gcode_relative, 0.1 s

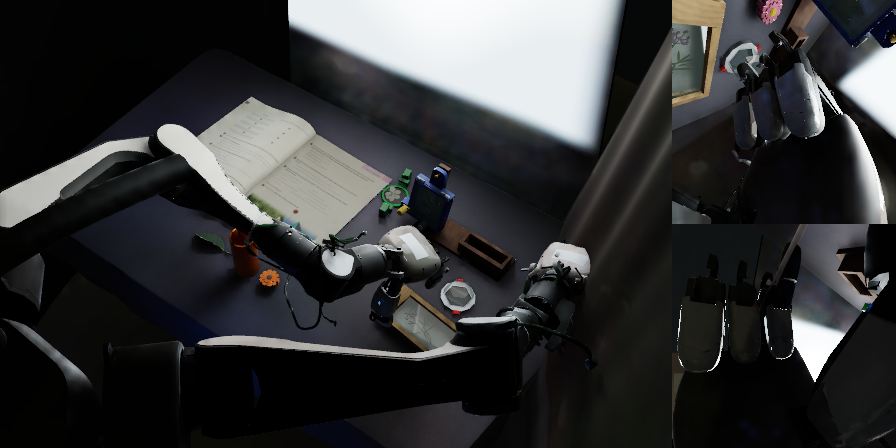R 544 -375 69, 18 36 -92, -98 8 -17, 53, tips 20 109 76, 23 31 83, 9 71 10, 26 66 -2, 39 65 -17. L 413 -173 59, -9 -49 -86, 98 -18 0, 87, tips 34 -121 79, 29 -6 84, 25 -66 19, 40 -65 2, 52 -63 -12. Camera -208 -462 1119, 51 36 -79, 58 -82 0

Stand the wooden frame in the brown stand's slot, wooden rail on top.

T1 G91 G1 X0.0 Y0.0 Z0.0 A0.0 B0.0 C0.0 S60.3
T2 G91 G1 X2.7 Y-0.3 Z-5.5 A0.0 B-0.4 C-0.2 S93.7
